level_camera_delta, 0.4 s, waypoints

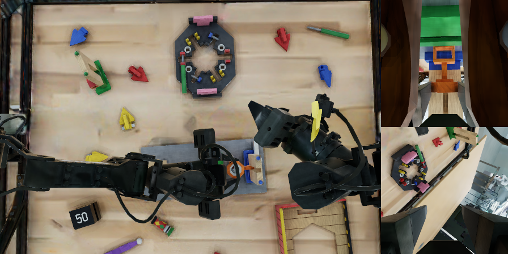R 103 615 63, -61 52 59, -61 -79 6, 49. L 71 794 -53, 85 52 7, -7 -2 100, 37. Camera 870, -3 100 5, 100 3 0

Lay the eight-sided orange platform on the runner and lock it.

R500500500500500500501 L500501499499467500463
